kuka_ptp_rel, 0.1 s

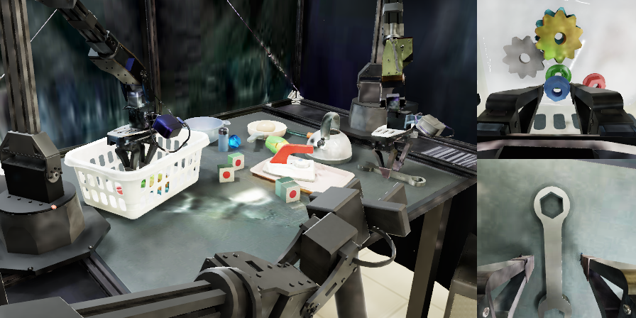R joints 42 0 50 12 34 -66, -196 -283 15, -15 0 -99, -13 99 2, 51. L joints 29 4 38 -1 51 97, 137 221 36, -6 5 -100, -38 92 7, 30. Camera -720 629 448, 71 -59 -38, -63 -77 0

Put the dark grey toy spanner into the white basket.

R: PTP_REL {A1 -0.03, A2 0.10, A3 -0.03, A4 0.02, A5 0.05, A6 -0.10}
R: GRIP(11.3)
L: GRIP(0.0)
